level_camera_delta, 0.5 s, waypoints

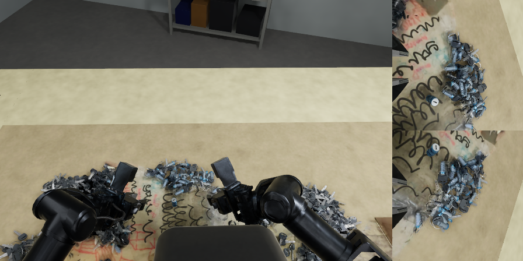R 72 858 478, -33 77 55, 86 0 51, 29. L -175 861 462, 32 77 56, 87 0 -49, 29. Camera 967, 1 75 66, 100 -1 0

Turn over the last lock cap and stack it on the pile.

done
